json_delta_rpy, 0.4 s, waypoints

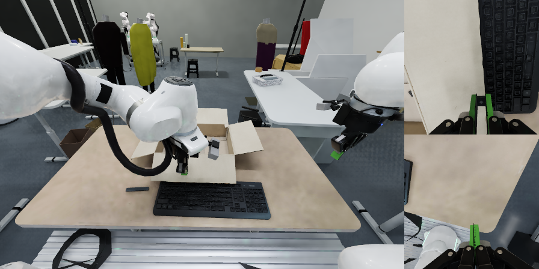R 314 -474 214, 0 0 -100, 34 -94 0, 0. L 326 38 109, 4 0 -100, -100 5 -4, 14. Camera -53 -23 574, 79 -1 -61, 0 -100 2

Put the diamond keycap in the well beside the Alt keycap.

{"right": {"position": {"x": 0.0, "y": 0.2, "z": -0.1}, "rotation": {"roll": 0.1, "pitch": 0.0, "yaw": 0.0}}, "left": {"position": {"x": -70.5, "y": 22.7, "z": -34.5}, "rotation": {"roll": -0.5, "pitch": -0.8, "yaw": 0.8}, "grip": 0.00}}
